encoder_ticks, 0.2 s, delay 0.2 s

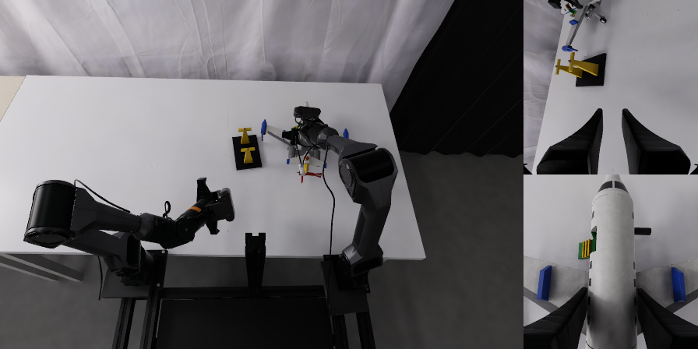R joints 13 110 -66 -27 27 48, 430 -187 80, 50 -5 -86, -10 -99 0, 52. L joints -82 76 -18 -87 -41 107, 186 82 116, 72 -33 -60, -68 -21 -70, 20. Camera -191 -29 918, 49 -1 -87, 2 -100 2
2197,3301,1294,1737,2356,2595,52,1115,2918,1842,1058,1586,3266,20

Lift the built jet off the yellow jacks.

2197,3301,1295,1733,2354,2597,18,1115,2918,1842,1058,1586,3266,21
